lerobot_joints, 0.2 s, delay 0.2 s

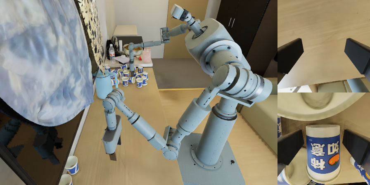R joints 5 40 37 -61 65 84 -1, 540 -591 29, -4 -2 -100, 11 -99 2, 76. L joints -154 -89 101 -113 -7 131 -14, 448 408 133, 0 -3 -100, -1 -100 3, 83. Camera 265 859 813, 12 -82 -57, -99 -14 0
{"right_j1.pos": 5.3, "right_j2.pos": 39.9, "right_j3.pos": 36.9, "right_j4.pos": -61.5, "right_j5.pos": 65.5, "right_j6.pos": 84.0, "right_j7.pos": -1.2, "right_grip.pos": 87, "left_j1.pos": -154.4, "left_j2.pos": -89.4, "left_j3.pos": 100.9, "left_j4.pos": -113.0, "left_j5.pos": -7.4, "left_j6.pos": 130.6, "left_j7.pos": -14.4, "left_grip.pos": 94}

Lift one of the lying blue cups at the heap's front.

{"right_j1.pos": 5.2, "right_j2.pos": 40.0, "right_j3.pos": 36.9, "right_j4.pos": -61.3, "right_j5.pos": 65.5, "right_j6.pos": 83.9, "right_j7.pos": -1.8, "right_grip.pos": 65, "left_j1.pos": -154.4, "left_j2.pos": -89.4, "left_j3.pos": 100.9, "left_j4.pos": -113.0, "left_j5.pos": -7.4, "left_j6.pos": 130.6, "left_j7.pos": -14.4, "left_grip.pos": 92}
